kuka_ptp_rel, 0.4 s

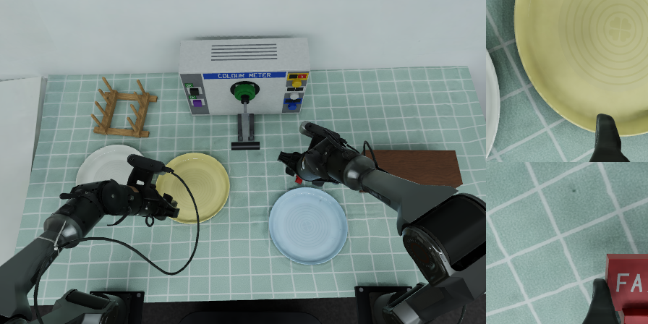R joints 31 102 -55 -8 35 56, 311 -133 44, 23 5 -97, -38 -91 -13, 39. L joints -14 76 -33 -24 36 22, 227 187 81, 23 -29 -93, -40 -90 18, 35. Camera 3 -5 858, 38 2 -92, 0 -100 -2

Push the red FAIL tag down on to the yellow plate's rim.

R: PTP_REL {A1 3.15, A2 -4.79, A3 7.40, A4 -5.84, A5 -10.74, A6 -5.28}
R: GRIP(0.0)
L: PTP_REL {A1 -5.45, A2 -2.57, A3 -0.72, A4 4.89, A5 0.26, A6 6.64}
L: GRIP(36.3)
